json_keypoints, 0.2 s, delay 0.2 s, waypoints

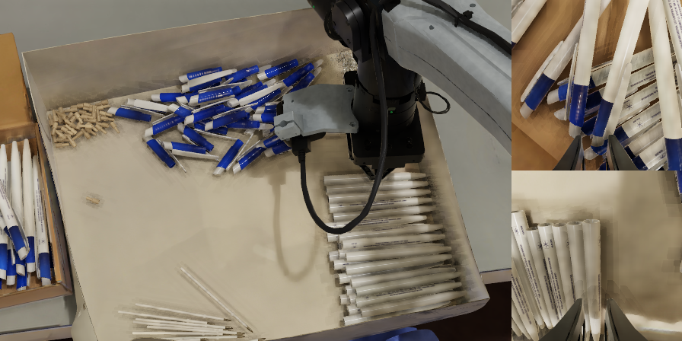R 351 -198 26, -28 3 -96, 95 -16 -28, 16. L 328 247 32, 23 25 -94, 69 -72 -2, 18. Camera 122 -28 856, 29 -6 -96, -20 -98 0
{"right": {"points": [385.4, -202.4, 140.9, 334.4, -195.5, 31.0, 368.4, -201.3, 20.8]}, "left": {"points": [300.0, 217.1, 145.0, 340.5, 233.4, 31.6, 314.6, 260.5, 32.5]}}

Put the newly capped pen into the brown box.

{"right": {"points": [383.8, -202.5, 140.9, 334.3, -195.7, 30.5, 367.1, -201.5, 20.8]}, "left": {"points": [303.4, 216.4, 161.3, 351.5, 239.3, 52.2, 325.8, 265.6, 52.6]}}
